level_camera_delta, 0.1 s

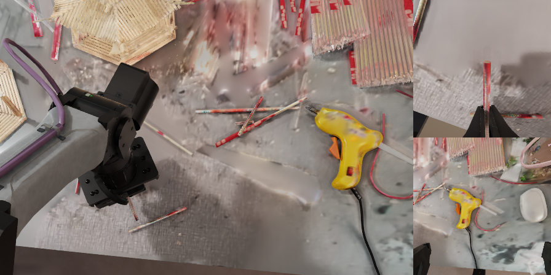R 275 560 258, -1 89 45, 100 3 -4, 90. L -145 816 223, -1 100 -5, 91 4 41, 3. Camera 867, -3 94 35, 100 3 0

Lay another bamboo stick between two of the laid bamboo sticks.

R500500500 L460506478506457498497
